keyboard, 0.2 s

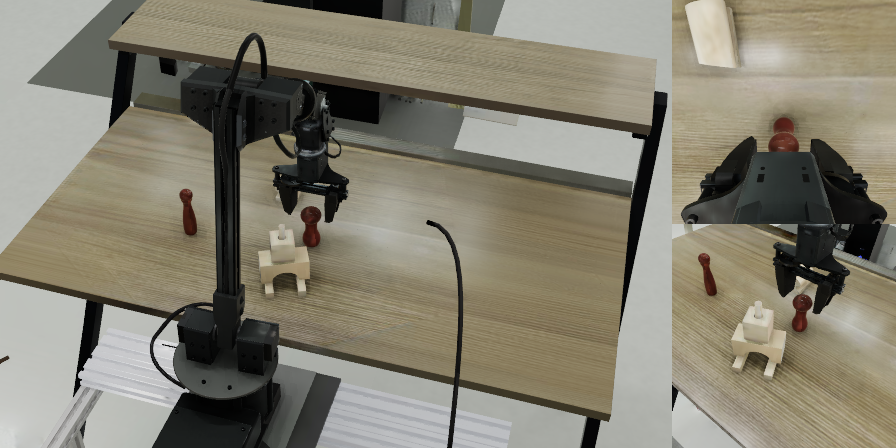R -34 776 933, 0 100 -1, 96 0 -29, 45. Camera 839, 0 65 76, 100 0 0

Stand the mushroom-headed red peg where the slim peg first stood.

> f4
